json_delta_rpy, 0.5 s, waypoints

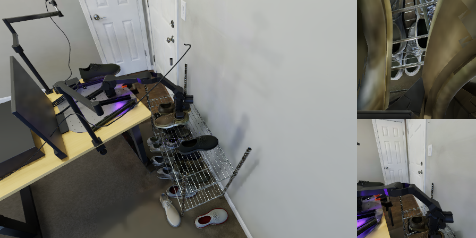R 386 -300 -213, 1 9 -100, -53 -84 -8, 7. Camera -214 -1031 818, 42 50 -76, 77 -64 0

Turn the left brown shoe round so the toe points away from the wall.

{"arm": {"position": {"x": -0.2, "y": 0.2, "z": -8.9}, "rotation": {"roll": 0.1, "pitch": 0.2, "yaw": 0.1}, "grip": 0.00}}
